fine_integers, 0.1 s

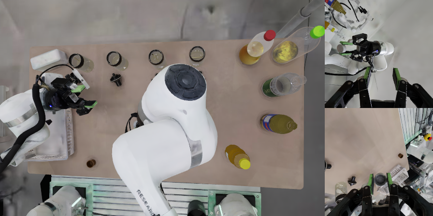R 403 -56 239, -27 42 -87, -82 37 43, 29. L 491 95 291, 1 -90 43, 71 30 63, 49. Camera 449 -206 852, 1 14 -99, 0 -99 -14
40341,-5580,23880,15666,-25890,-8062,2935,49137,9461,29139,10669,4512,-6995,4940

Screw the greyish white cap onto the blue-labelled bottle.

41496,-4175,25026,15402,-25888,-8937,3,49143,9452,29137,10672,4497,-6980,4924
